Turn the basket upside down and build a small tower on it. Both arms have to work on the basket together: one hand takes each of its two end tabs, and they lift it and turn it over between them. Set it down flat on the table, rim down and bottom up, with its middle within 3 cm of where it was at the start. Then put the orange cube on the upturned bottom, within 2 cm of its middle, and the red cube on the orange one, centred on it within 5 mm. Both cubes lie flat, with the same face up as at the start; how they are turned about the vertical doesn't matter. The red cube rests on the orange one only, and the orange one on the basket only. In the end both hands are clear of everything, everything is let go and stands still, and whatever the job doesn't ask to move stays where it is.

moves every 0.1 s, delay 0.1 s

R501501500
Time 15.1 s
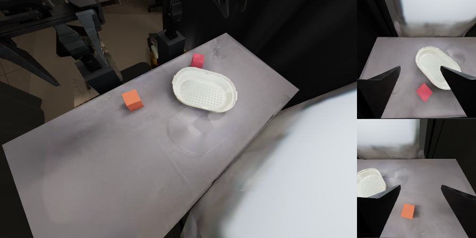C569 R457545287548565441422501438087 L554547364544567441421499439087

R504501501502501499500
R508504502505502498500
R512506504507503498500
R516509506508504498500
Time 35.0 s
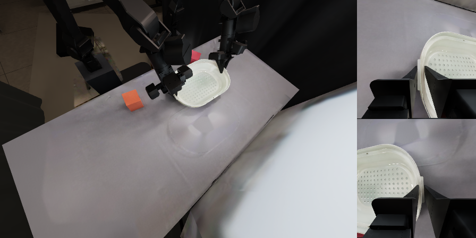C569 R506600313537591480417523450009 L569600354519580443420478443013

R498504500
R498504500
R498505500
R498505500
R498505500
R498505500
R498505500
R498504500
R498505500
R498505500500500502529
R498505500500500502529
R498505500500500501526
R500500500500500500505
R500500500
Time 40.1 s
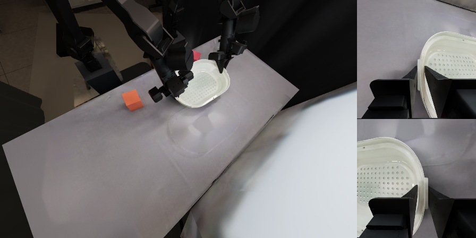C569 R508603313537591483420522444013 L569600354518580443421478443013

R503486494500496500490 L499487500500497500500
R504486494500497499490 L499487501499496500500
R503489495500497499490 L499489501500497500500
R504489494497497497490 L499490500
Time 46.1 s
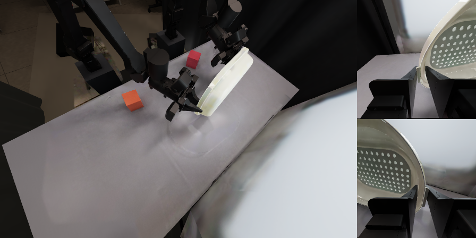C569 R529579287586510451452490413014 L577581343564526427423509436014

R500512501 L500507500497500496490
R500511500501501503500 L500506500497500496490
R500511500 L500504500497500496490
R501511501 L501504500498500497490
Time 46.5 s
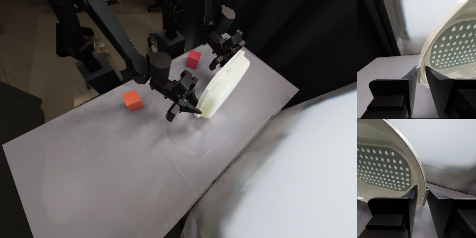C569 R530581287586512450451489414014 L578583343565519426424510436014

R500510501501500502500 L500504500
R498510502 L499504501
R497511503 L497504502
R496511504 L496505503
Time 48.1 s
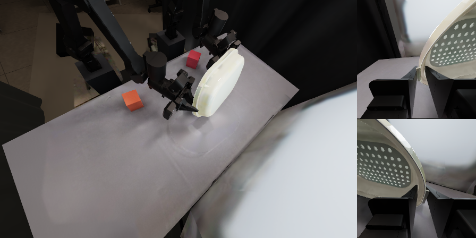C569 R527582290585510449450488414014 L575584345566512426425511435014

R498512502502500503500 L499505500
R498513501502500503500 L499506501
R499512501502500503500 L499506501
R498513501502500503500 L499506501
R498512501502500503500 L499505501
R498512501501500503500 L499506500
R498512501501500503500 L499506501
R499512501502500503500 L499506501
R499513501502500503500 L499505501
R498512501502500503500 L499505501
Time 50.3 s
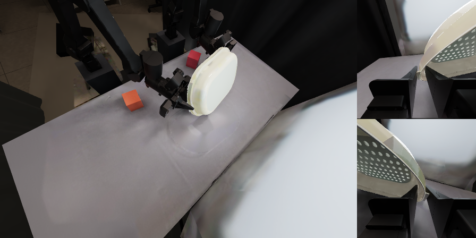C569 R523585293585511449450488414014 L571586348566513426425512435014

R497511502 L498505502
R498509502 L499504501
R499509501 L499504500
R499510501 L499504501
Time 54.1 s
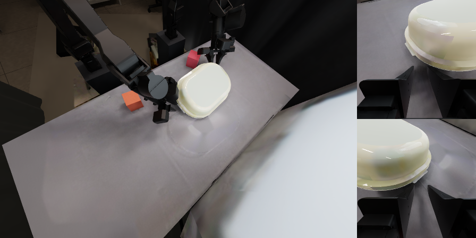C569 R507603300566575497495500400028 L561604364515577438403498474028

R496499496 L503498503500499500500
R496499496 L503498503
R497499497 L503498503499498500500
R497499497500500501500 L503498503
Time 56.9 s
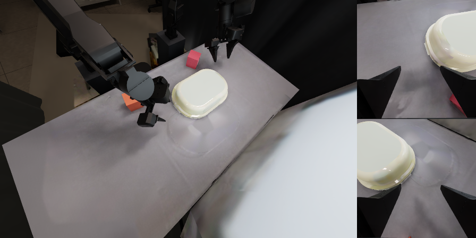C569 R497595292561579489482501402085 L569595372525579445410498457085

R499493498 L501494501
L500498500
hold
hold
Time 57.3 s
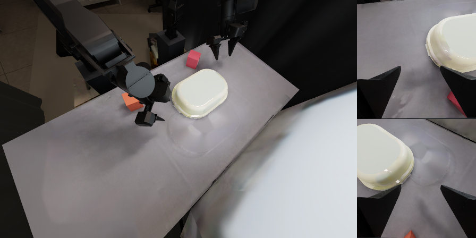C569 R497593292559580489480501402085 L570593372526581447411499455085

hold
R498498501500502500500
R491497505500506501500
R483494510501512503500
R474493515502519504500
R466491517502524503500
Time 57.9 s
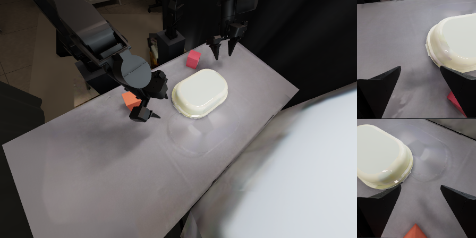C569 R494592294556581485472501404085 L570593372526581447411499455085

R460492518501527502500
R456493518501528501500
R454494517500529500500
R455496515498528498500
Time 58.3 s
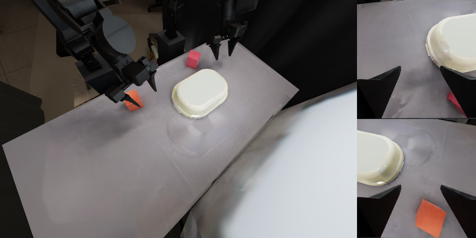C569 R476587302543584465436500423085 L570593372526581447411499455085

R458499513497526497500
R463500510497522497500
R472500507497516497500
R483500504498509498500
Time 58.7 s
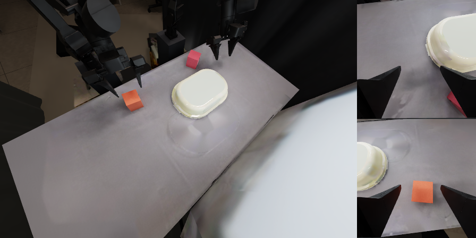C569 R461586307531581449414500448085 L570593372526581447411499455085

R493501502499504499500
hold
hold
hold
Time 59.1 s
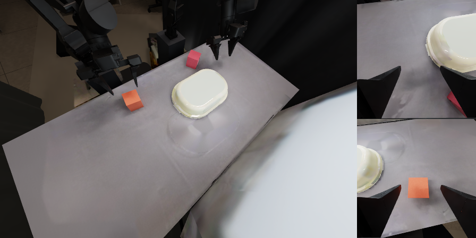C569 R458586307529579446412500453085 L570593372526581447411499455085

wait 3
L499500500
L495501499501498502500
L489501497501495504500
L484501496502493506500
L480501495503491507500
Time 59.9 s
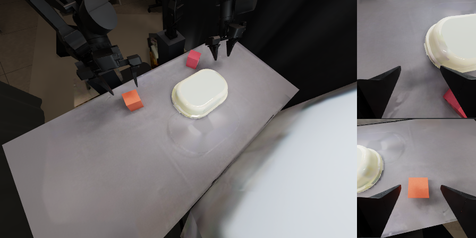C569 R458586308529579446412500453085 L567593372525582449413497451085

L476500496504490507500
L473499496505488507500
L471500498505486507500
L471499500505485505500
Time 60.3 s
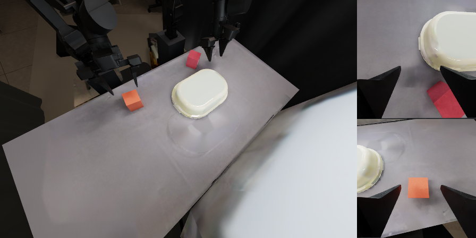C569 R458586307529579446412500453085 L557594370524588459421492439085

L470498503505484504500
L470498504505484503500
L471497506504485502500
L473495507503485500500
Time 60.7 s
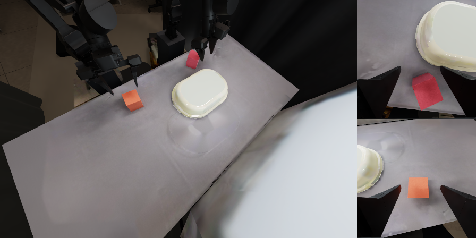C569 R458586308529579446412500453085 L545593371527592471437494423085

L476494509503485499500
L479493509502486497500
L482493509500488496500
L485493508499489496500
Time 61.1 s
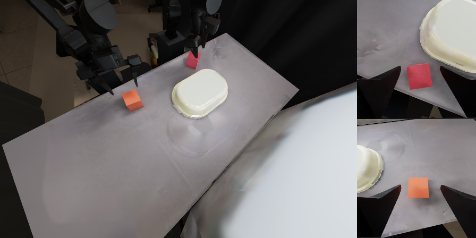C569 R458586308529579446412500453085 L537591374534592480452499412085

L488493508499491497500
L490494507499493497500
L493495504499495497500
L496497503500497498500
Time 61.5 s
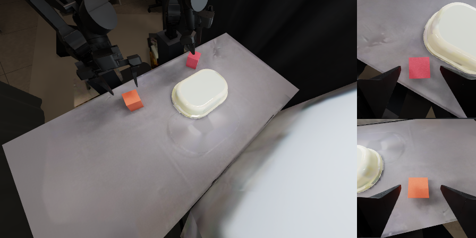C569 R458586307529579446412500453085 L531588377542590484463501407085

L498498502
L500499500
hold
hold
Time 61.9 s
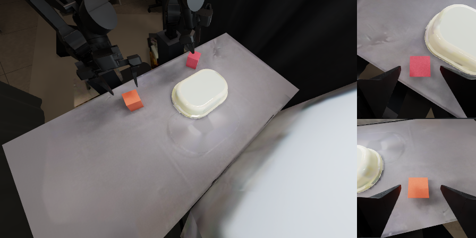C569 R458586308529579446412500453085 L531587378543589485465501406085

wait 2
R502505498 L501505499
R503511496 L503511498
R504515496 L505514498
R503513497 L504514498
R502512498 L502513499
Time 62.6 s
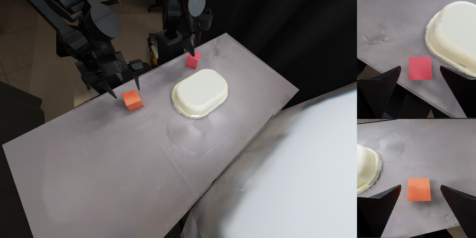C569 R459590306529579446411500454085 L532591377543589485465501406085

R501512499 L501512500
R501512499 L501511500
R500511499 L501510499
R501509500 L501509500
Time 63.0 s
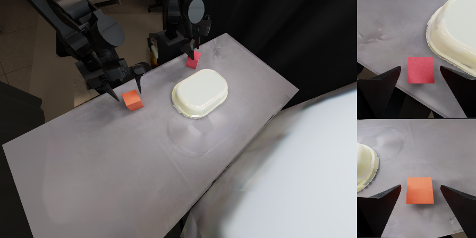C569 R459595306529579446411500454085 L532596377543589485465501406085

R500509500 L501508500
R500508500 L501508500
R500507500 L500507499
R501506500 L500506500
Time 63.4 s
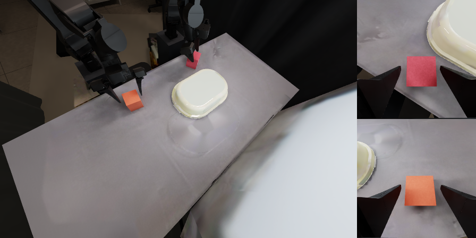C569 R459598305529579446411500454085 L533599377543589485465501406085

R500504500 L500504500
R500504500 L501504500
R500505501 L500504500
R499505500 L500506500
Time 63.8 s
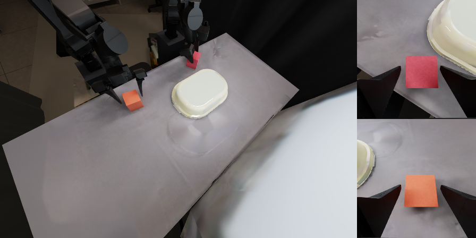C569 R460599305529579446412500453085 L533600377543589485465501406085

R500505500 L500505500
R500505500 L500505500
R500505500 L500505500
R500505500 L500505500
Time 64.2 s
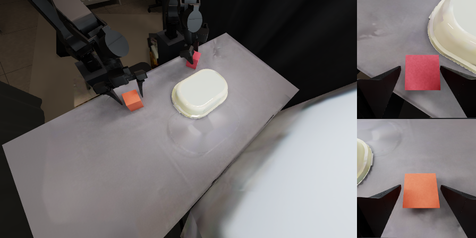C569 R459601305529579446411500454085 L533602377543589485465501406085

R500505500 L500505500
R500505501 L500505500
R500505500 L500505500
R500504500 L500504500
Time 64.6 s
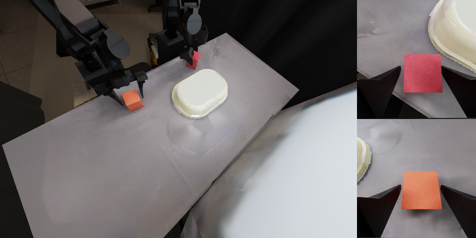C569 R460603305529579446412500453085 L533604377543589485465501406085

R499502500 L500502500
hold
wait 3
R500500501500500500495 L500500500500500500495
R500500501500500500495 L500500500500500500495
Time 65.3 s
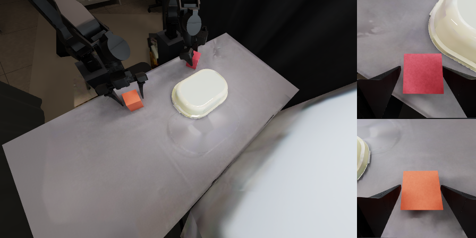C569 R459604305529579446412500453084 L533605377543589485465501406084

R500501500500500500490 L500500500500500500490
R500500499500500500490 L500500500500500500490
R500500499500501500490 L500500500500500500490
R500500500500500500490 L500500500500500500490
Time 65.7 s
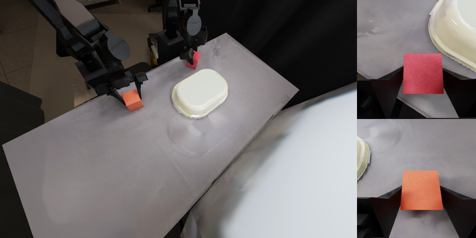C569 R459604305529579446412500453067 L533605377543589485465501406067

R500500500500500500490 L500501500500500500495
R500500501500500500490 L500500500499500500490
R501500500500500500495 L500500501500500500495
R500500500500500500490 L500500500500500500490
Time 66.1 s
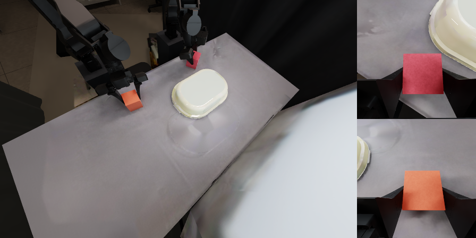C569 R459604306529579446412500453057 L533605377543589485465501406057

R500500500500500500490 L500499499500500500490
R500500500500500500495 L500500500500500500495
R500500500500500500490 L500500500500500500490
R500500500500500500495 L500500500500500500495
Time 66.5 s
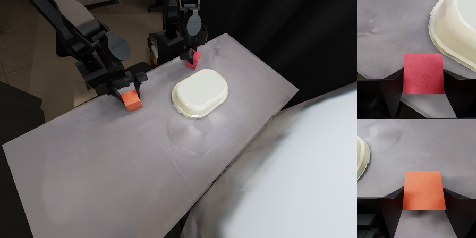C569 R459604306529579446412500453055 L533605377543589485465501406054

R500500500500500500495 L500500500500500500495
R500500500500500500495 L500500500500500500495
R499500500500500500505 L500500500500500500505
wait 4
R500494500 L500494500
R500488500 L500488501
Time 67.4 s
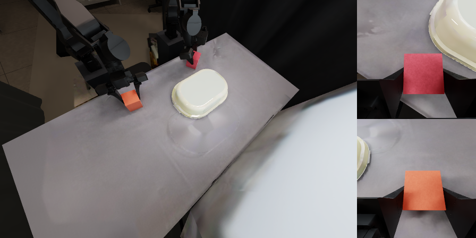C569 R459604305529579446411500453055 L533604377543589485465501406054

R500486500 L501484500
R501487500 L501486501
R500490500 L502487502500499500500
R500491500 L504487503
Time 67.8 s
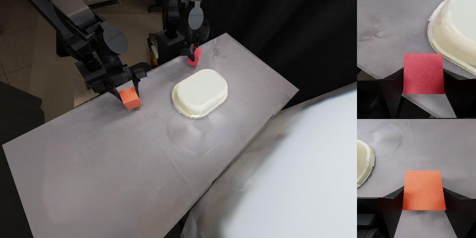C569 R459599305529579446412500453055 L533599377543589485466501406054

R500492500 L505486503500498500500
R500492500 L505485504
R500492500 L505486504499498500500
R500492500 L505486504
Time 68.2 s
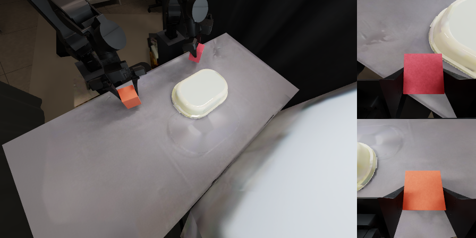C569 R460596305529579446412500453055 L535594379543589486468501405054

R500495500 L505487503500498500500
L504488503
L504489503500498500500
L504491503
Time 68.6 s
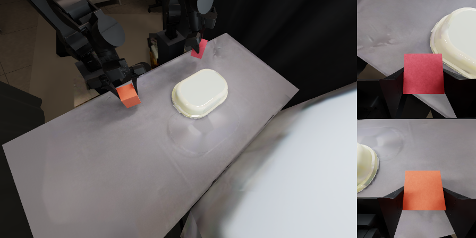C569 R460594305529579446412500453055 L537589380544589487470501405054

L504492503
L503492502499499500500
L503493502
L503493502500499500500
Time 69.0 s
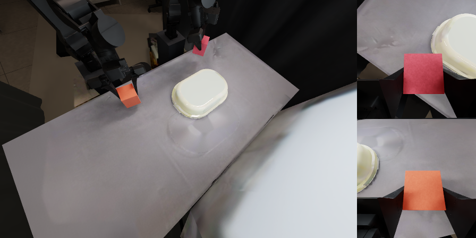C569 R460594305529579446412500453055 L538586381544589487471501404054

L502493502
L502495501
L502496501500499500500
L502496501
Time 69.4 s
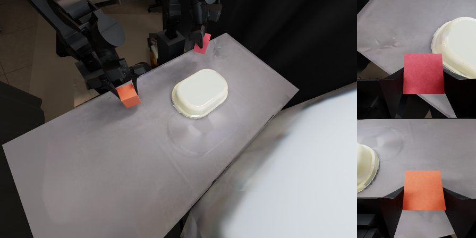C569 R460594305529579446412500453055 L539584382544589488472501404054

L501495501
L502496501
L502496502499499500500
L502496501
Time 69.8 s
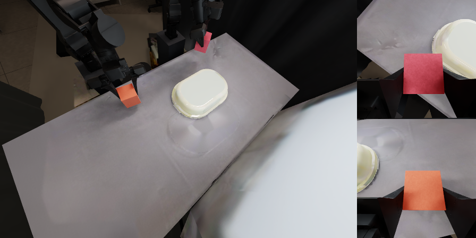C569 R460594305529579446412500453055 L540583382544589489473501404054

L501495501
L502495501
L502496502500499500500
L502495501
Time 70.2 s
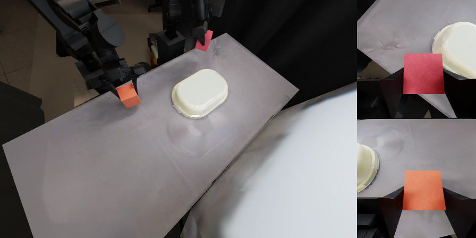C569 R460594305529579446412500453055 L540581383544589488474500403054

L501496501
L501498500
hold
hold
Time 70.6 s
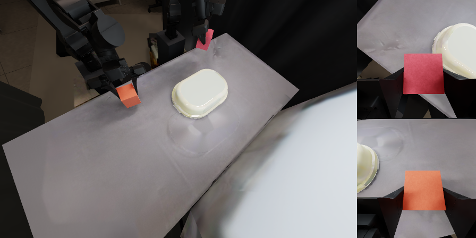C569 R460594305529579446412500453055 L541580383544589489474500403054

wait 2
R503499500
R511495499500497500500
R523491499501493501500
R535488500501489501500
R546485502501487500500
